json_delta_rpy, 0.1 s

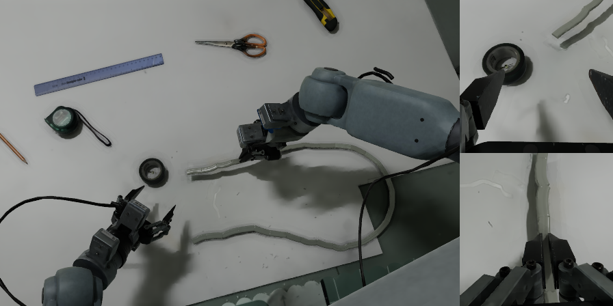R 427 -106 38, 9 50 -86, 98 -18 0, 6. L 421 97 61, 47 -67 -57, -84 -54 -5, 78. Camera 121 72 1194, 27 -13 -95, -44 -90 0

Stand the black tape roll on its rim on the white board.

{"right": {"grip": 0.00}, "left": {"position": {"x": 8.6, "y": 1.7, "z": -3.7}, "rotation": {"roll": -0.6, "pitch": -0.1, "yaw": 1.6}, "grip": 0.84}}
